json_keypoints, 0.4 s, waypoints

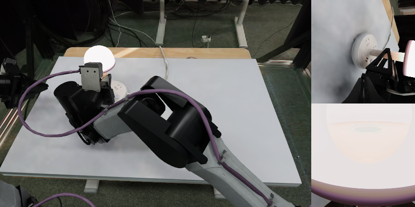R 430 187 95, 99 -12 -9, -11 -99 6, 23. L 350 341 132, 57 -59 -57, 35 -46 82, 0. Camera -65 -13 565, 64 6 -77, 5 -100 -3
{"right": {"points": [311.5, 201.4, 105.3, 432.7, 208.3, 93.8, 427.8, 166.1, 96.3]}, "left": {"points": [281.1, 411.1, 201.0, 353.1, 335.9, 140.4, 346.1, 345.1, 124.1]}}

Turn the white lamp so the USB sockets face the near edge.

{"right": {"points": [339.3, 199.4, 117.1, 459.3, 194.0, 109.3, 456.8, 174.1, 109.6]}, "left": {"points": [281.1, 410.8, 201.2, 353.1, 335.6, 140.7, 346.1, 344.8, 124.3]}}
